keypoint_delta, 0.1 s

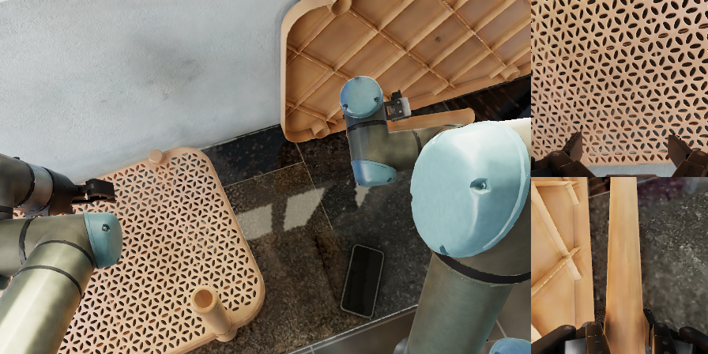R 265 901 542, 31 90 31, 18 27 -95, 39. L -347 789 305, 16 96 22, -96 21 -20, 88. Camera 1023, 0 91 42, 100 0 0

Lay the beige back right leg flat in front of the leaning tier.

R556576524533511435523483507 L500500500500501500500501500
